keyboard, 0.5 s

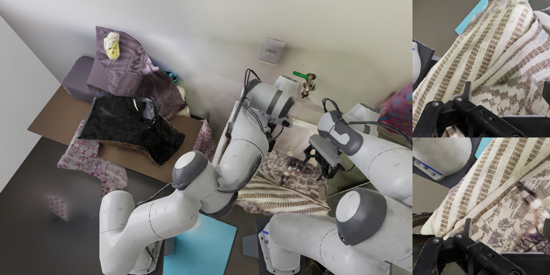R 454 975 288, -30 87 -39, -39 26 88, 88. L 224 982 393, -26 84 -48, -43 34 83, 87. Camera 1299, 1 91 42, 100 -1 0

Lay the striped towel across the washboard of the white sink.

R> d1 L> w1
